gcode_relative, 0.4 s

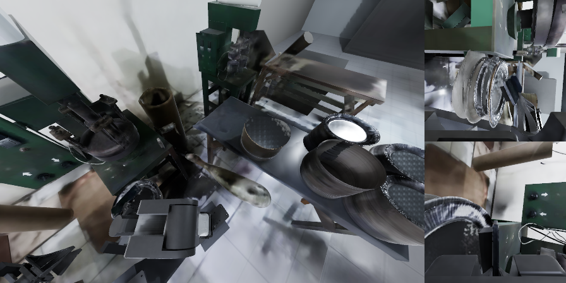R 288 67 47, 68 57 -46, 42 22 88, 8. L 247 289 33, 48 -82 -31, 10 -30 95, 51. Camera -8 -210 674, 46 -34 -82, -59 -80 0

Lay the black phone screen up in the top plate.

T1 G91 G1 X-3.2 Y0.2 Z-3.6 A1.2 B-0.8 C0.0 S21.1
T2 G91 G1 X0.0 Y0.0 Z0.0 A0.0 B0.0 C0.0 S50.3
